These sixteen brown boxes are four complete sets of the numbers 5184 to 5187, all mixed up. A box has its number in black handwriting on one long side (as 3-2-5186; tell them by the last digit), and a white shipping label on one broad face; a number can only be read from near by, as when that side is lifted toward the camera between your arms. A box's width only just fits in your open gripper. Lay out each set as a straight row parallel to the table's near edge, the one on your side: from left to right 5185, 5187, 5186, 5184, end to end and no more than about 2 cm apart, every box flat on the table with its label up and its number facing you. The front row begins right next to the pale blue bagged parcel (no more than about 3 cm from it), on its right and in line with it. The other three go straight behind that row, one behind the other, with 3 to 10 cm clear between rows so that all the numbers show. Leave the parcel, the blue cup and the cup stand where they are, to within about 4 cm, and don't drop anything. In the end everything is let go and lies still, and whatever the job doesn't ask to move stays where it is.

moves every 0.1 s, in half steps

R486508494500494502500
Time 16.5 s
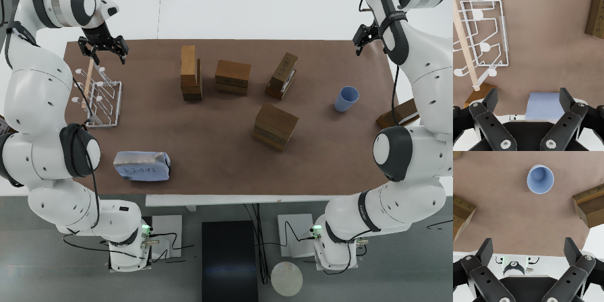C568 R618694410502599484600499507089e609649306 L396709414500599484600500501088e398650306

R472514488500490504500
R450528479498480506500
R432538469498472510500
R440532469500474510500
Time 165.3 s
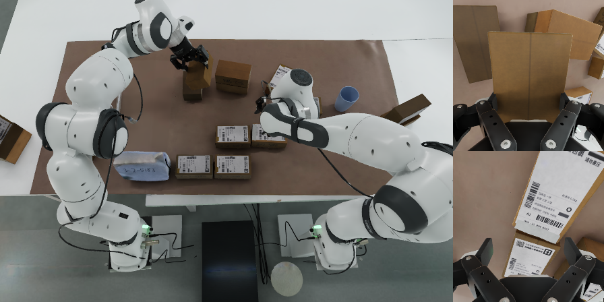C568 R530760381473596507530516406089e601646284 L471741431544589488589455498079e409659325

R480420486526462540500 L539436436491510444490
R478418486526462540500 L541442433491510444490
R478418484528462540500 L543452431493508442490
R476416484530462540500 L545460427493508442490
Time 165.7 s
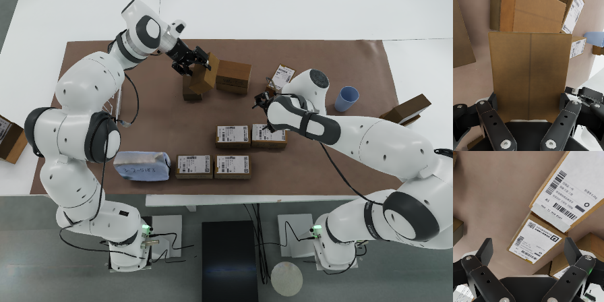C568 R528752383456589512542533416089e605646280 L477735422565573481574433497079e406656321

R474416482532464540500 L547468425495506442490
R474414482534464540500 L547470423495506442490
R474414480536466540500 L547468423497504442490
R472412480536466540500 L545462425497504442490
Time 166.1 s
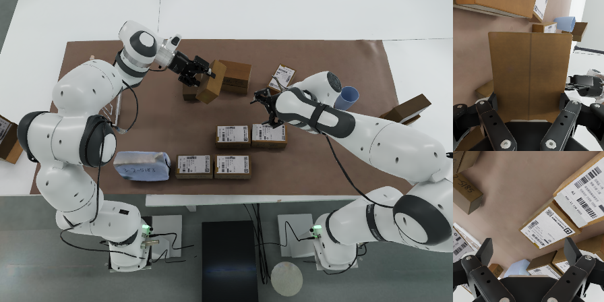C568 R525745385441579517549552430089e610646278 L484734411581553476554416498079e405654318

R472412480538468540500 L543454427497502440490
R472410480540470540500 L543448431497502440490
R470410480542472539500 L541444433499500440490
R470408480542472539500 L539440438499498442490
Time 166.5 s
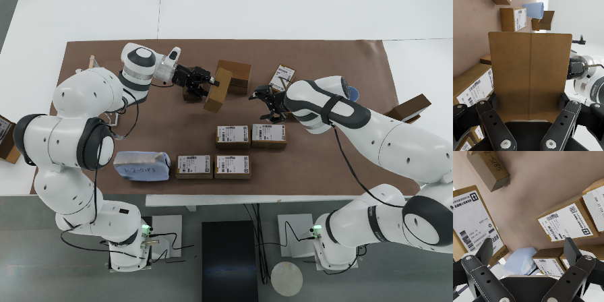C568 R522738387428566522549571449089e614646278 L491731399592528472529404500079e404653316

R470406480545472541500 L535442446499498446490
R470404480545474541500 L531444454501496452490
R468402480545476541500 L524448468502496460490
R464400478543476541500 L518450480502494466490
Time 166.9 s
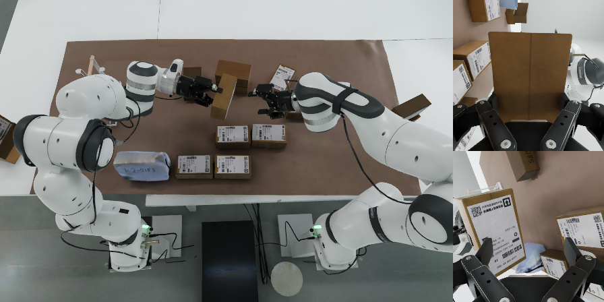C568 R520731388418551526544585470089e617646278 L496728391595509471510400502079e405653315

R458402481538478540500 L510454494504494474490
R452404485534482538500 L504458504504494482490
R444412489528486532500 L500460510504494486490
R442420493522490528500 L498462514504494488490
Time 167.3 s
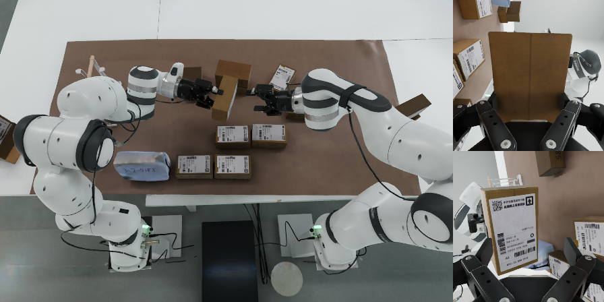C568 R516726388412540526537592486089e618647279 L497727389596504471505400503079e405653315

R444428497516492524500 L500462514504494488490
R446438499510494522500 L500464514504496488490
R450446503508494520500 L500470510504496492490
R450452505506494518500 L500480506
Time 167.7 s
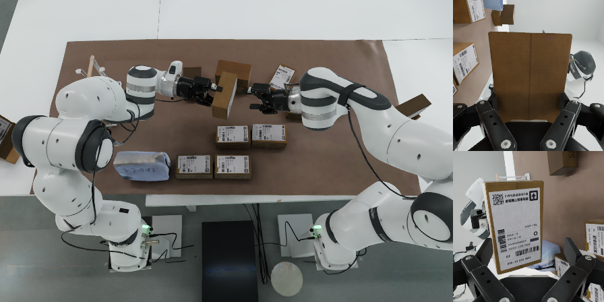C568 R512723388411537527535593489089e618646280 L497723390596500473501400501079e404653314

R450456505506494516500 L500490504
R450454505504496516500
R450454503504496516500
R454454501506496516500
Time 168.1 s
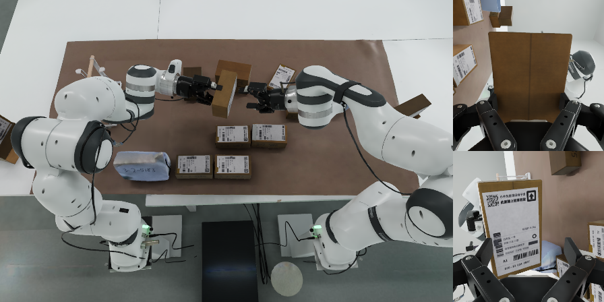C568 R509724389411537526535593489089e616646282 L497722390596500474500400500079e404652313

R460454500506496516500
R466454498506496516500
R470452498506496516500
R472452496506496516500
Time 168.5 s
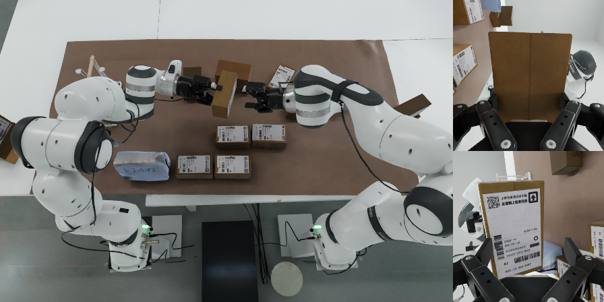C568 R508723389410536526535593490089e615646283 L497722390596500474500400501079e404652313

R472452496506496516500
R476458496504498514500
R486470498502498510500
R496484498500500506500
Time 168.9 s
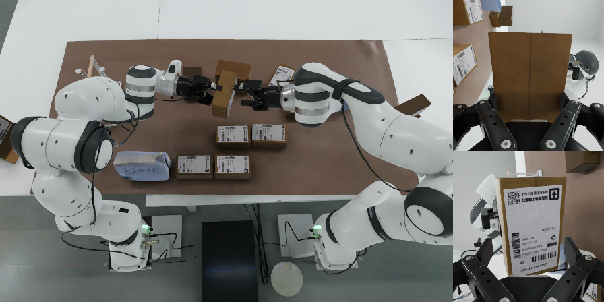C568 R504718389408531525530595492089e615646283 L497722390596500474500400501079e404652313

R502492498
R504498498
R504500498
R504500498
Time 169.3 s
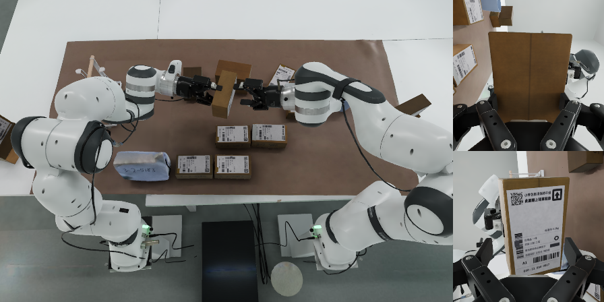C568 R504718389408530525529595492089e615646283 L497722390596500474500400501079e404652313

R504500496
R502500496
R502500496
R502500496
R502500496
R502500496
R502500496
R502500496
R502500496
R504500496
R502500496
R502500496
R502498498
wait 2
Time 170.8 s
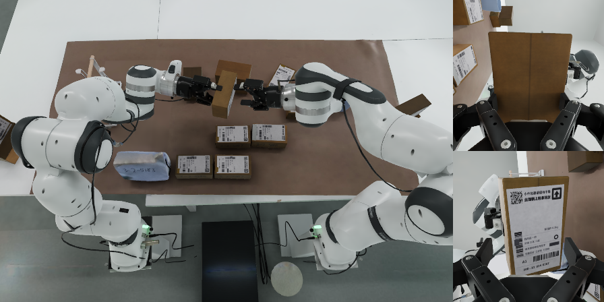C568 R505718389408530525529595492089e615646283 L497722390596500474500400501079e404652313

hold
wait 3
R506502500502496502500
R512502500504494504500
R500502504504494504500
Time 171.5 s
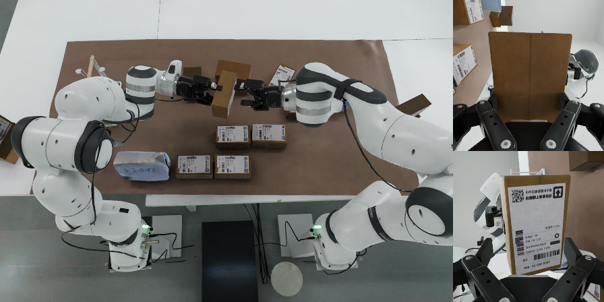C568 R505718388407529524528596493089e616646283 L497722390596500474500400501079e404653314

R486502508504496502500
R470502512
R460502516
R458508519
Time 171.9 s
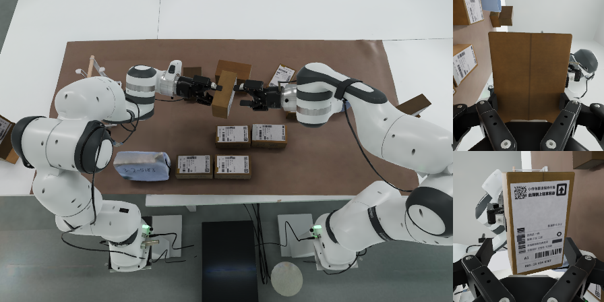C568 R504717387407527523527596495089e616646283 L497722390596500474500400501079e404653314

R460516522
R466532526
R472544528
R474550528
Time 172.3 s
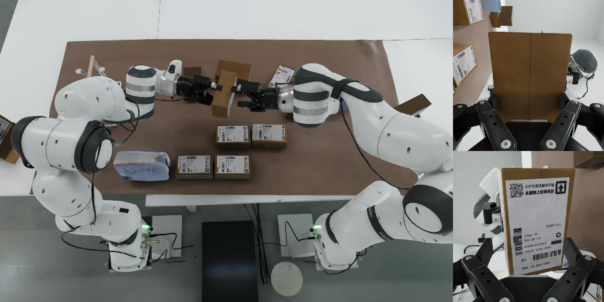C568 R502719387407527524527596495089e614646284 L497722390596500474500400501079e404653314

R476552526
R476548524500500502500
R478544524
R480536524502500508500
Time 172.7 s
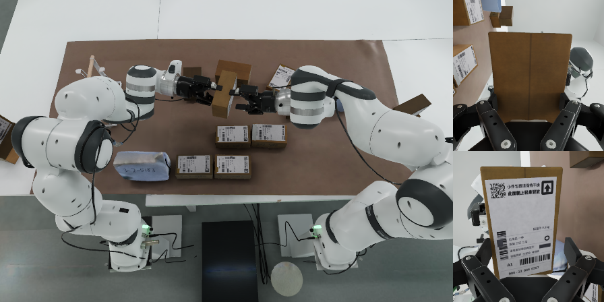C568 R500724388406526524525597495089e611646287 L497722391597500474500400501079e404653314

R482534524502500512500
R480530526504500520500
R480530526506500526500 L500496500
R480526526506500526500
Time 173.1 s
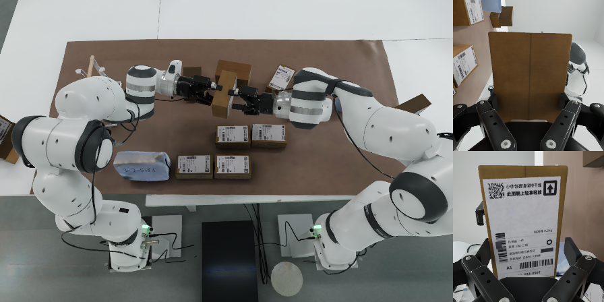C568 R498724388404514524514599498089e609646291 L497723391597500474500400501079e404653314

R480522526506500524500
R480514524504500520500
R478506524504500518500
R484500522502500514500
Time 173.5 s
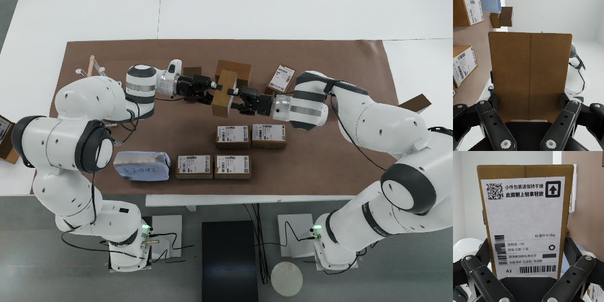C568 R495722389403502523502600501089e606646294 L497722391597500474500400500079e404653314

R488496520502502510500 L500500496
R492500522500502506500 L500500496
R492504520 L500502494
R492506520 L500502494
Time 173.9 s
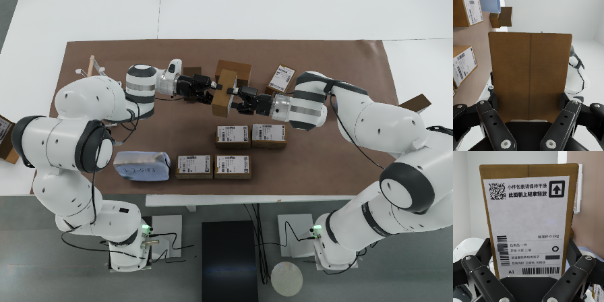C568 R495721389403499523500600501089e605646295 L497722391596500474500400500079e404653314

R492506520 L500502494
R492506520 L500502494
R494506520 L500504496
R494508518 L500504496
R494508518 L500504496
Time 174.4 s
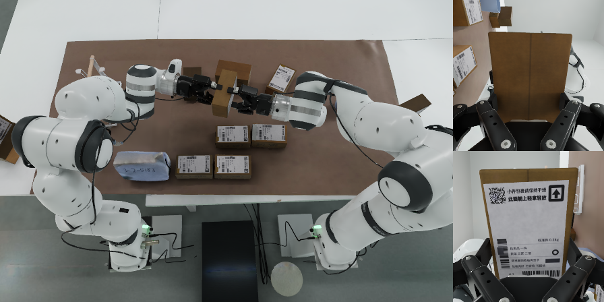C568 R495721390403498524498600501089e605647296 L497722391596500474500400500079e404653314

R492508514 L500502496
R492506508
R494504502
R498502496
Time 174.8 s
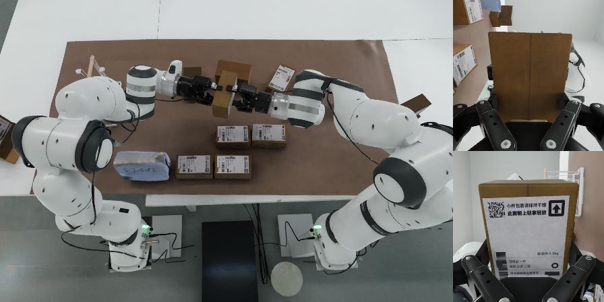C568 R494722393403498524498600501089e603647298 L497722390596500473500400501079e404653314

R500502494
R500500492
R500500492
R502500492
R502500494
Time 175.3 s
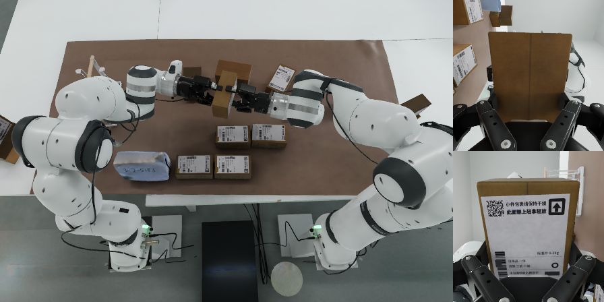C568 R494722392403498524498600501089e603647298 L497722390596500473500400501079e404653314

R504500496
R504502496
R504502496
R504502496
R504500496
R504500498
R504500498
R504500498
R504500498500500500460
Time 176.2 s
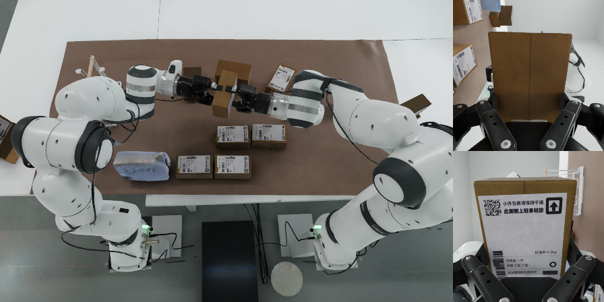C568 R494722392403498524498600501089e603647298 L497722390596500474500400501079e404653314

R502500498500500500460
R502498498500500500460
R502500496500500500460
R502500496500500498460
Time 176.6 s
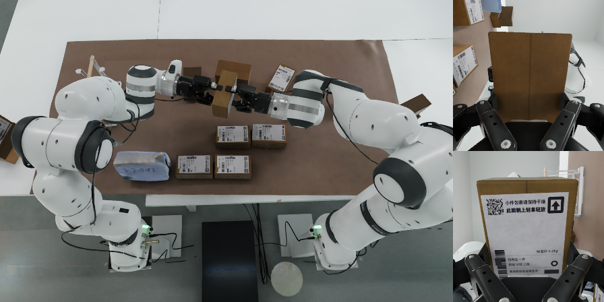C568 R494722392403498524498600501085e603647297 L497722391597500474500400501079e404653314

R502500496500500498460
hold
hold
hold
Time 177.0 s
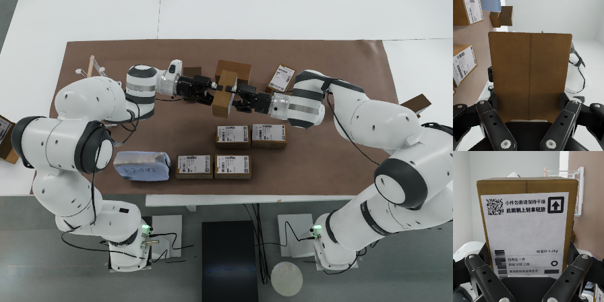C568 R494722392403498524498600501085e603647297 L497722390596500474500400500079e404652313

hold
hold
R500504500 L498502502
R500504500 L498502502
R500504500 L498502502
R500504500 L498502502
R500504500 L498502502
R500504500 L498502502
R500504500 L498502502
L498502502
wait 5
L498502502500500500514
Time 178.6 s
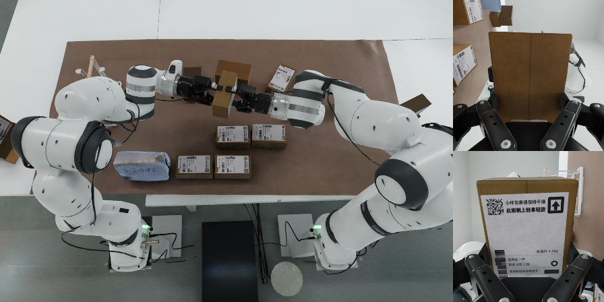C568 R494722392403498524499600501085e604647297 L497722390596500474500400501079e404652313

L496502502500500500509
L488500504500500500510
L482500508500500500507
R508498498 L472502508
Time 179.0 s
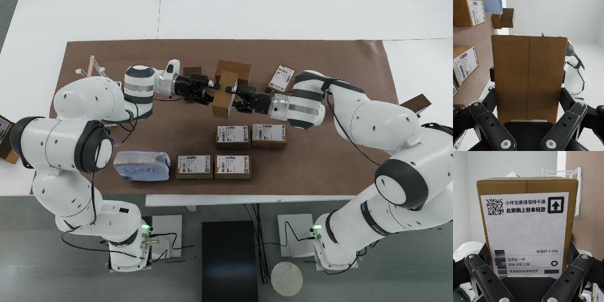C568 R494723392403499525500600501085e604647297 L495723392597500475501400502088e404652313

R516498496 L464500506502504500500
R532500494496498500490 L456506515500508506500
R544496491492500498490 L450512523500510514500
R558486491484500494490 L456526535498512524500
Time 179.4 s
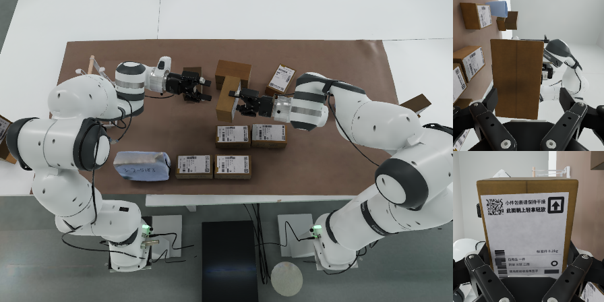C568 R499729390403505524505600498085e605647296 L486723395597504476505400503088e402653314

R566478489476502492490 L463536544496514532500
R572474485468504488490 L473550556496514540500
R574476483462506484490 L479562570497514546500
R574480481460508482490 L483568578497512550500
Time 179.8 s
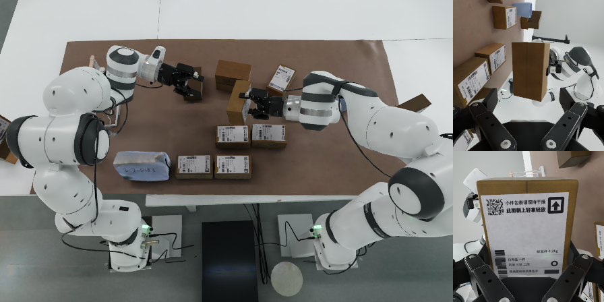C568 R510733389405522524518597482085e610646289 L477728403593523472526404506088e401654317

R572484481458510483490 L485570582495512552500
R570488481458512483490 L485572584497510552500
R568492479458512481490 L487572584497510552500
R566496479458514481490 L489572584499510552500
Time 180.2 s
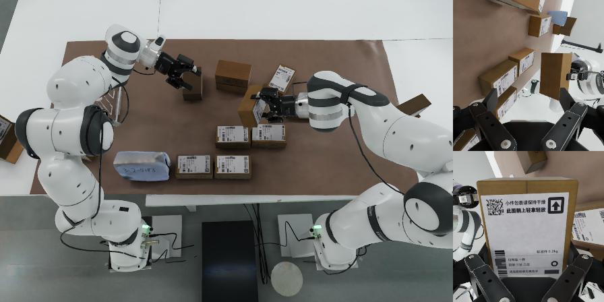C568 R522736387412541523531587461085e616646281 L470735414583546469551414509088e401658325

R564496479458516479490 L489572584499508554500
R562498477458518479490 L489572586499506554500
R562500477460520478490 L489570586501506554500
R562502477462522478490 L489570586501506554500
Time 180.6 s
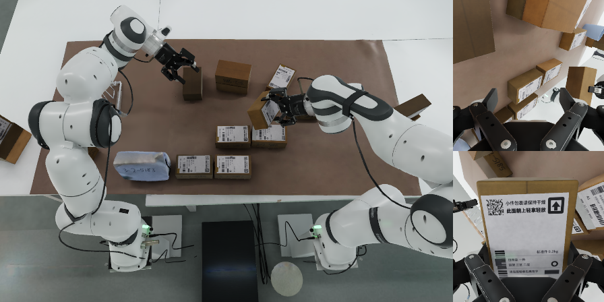C568 R534740385422559520539571441085e618647275 L464743425567567467573432511088e404663333

R562504477462524476490 L489572588503504554500
R564506475462526474490 L489572590503504552500
R562506473462528474490 L489572588505502552500
R562508471464528474490 L493572580505504548500
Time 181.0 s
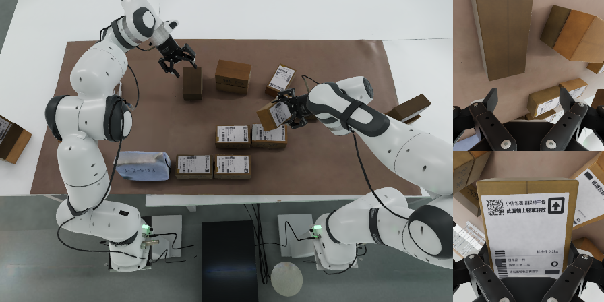C568 R545744384437575518540552425085e617648269 L458751437547583470588454513088e407671341

R562510469464528474490 L495572570503504546500
R562512469466530474490 L501572552502506536500
R562514469466530474490 L504572540502506530500
R562516469468532472490 L512568520502508520500
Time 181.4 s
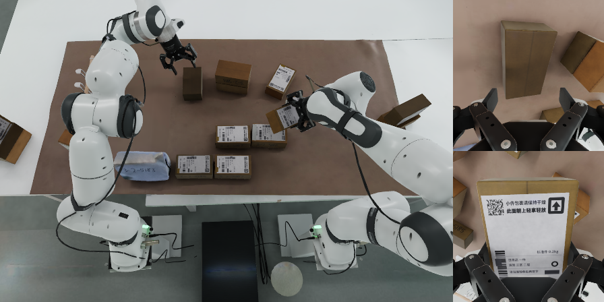C568 R557749382453587515535534413085e612648265 L454760444532590471595471515088e411679347

R562518469468534470490 L516562508500508514500
R562518471470534470490 L520552500502508508500
R562518471472536468490 L522546500502508506500
R562518475476536468490 L522536498504508504500
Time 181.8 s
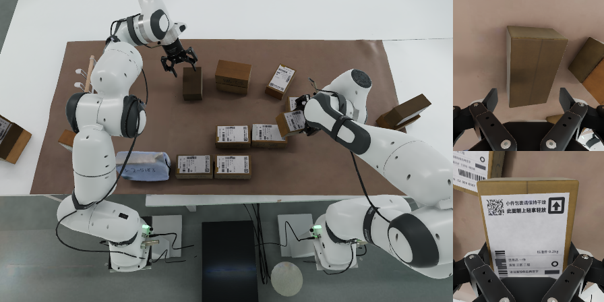C568 R568755379472595510524517404085e607648264 L454765445529591471595474515088e412681348

R560516477478536468490 L522530496502508504500
R540506482482528478490 L522526496502508504500
R534506482484524480490 L522522496502508504500
R530506484486522482490 L522522496502510502500
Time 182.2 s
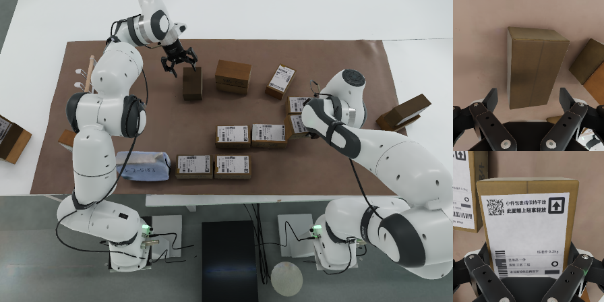C568 R576759377486599506512508401085e603648263 L454766445529591471595475515088e413681349

R528508486488520484490 L522522496502510502500
R518504490490516488490 L522522496502508502500
R512506490490514490490 L514516498502508502500
R510506490490512492490 L506510500
